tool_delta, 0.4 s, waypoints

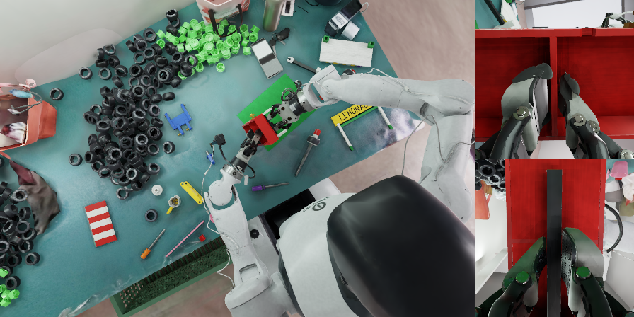R 101 1059 159, -72 55 -42, 57 13 -81, 13. L 71 1060 135, 54 -1 84, 11 -99 -8, 5. Camera 1265, 0 100 4, 100 0 0

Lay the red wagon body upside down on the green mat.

R502500499500501500487 L499500501500499500511
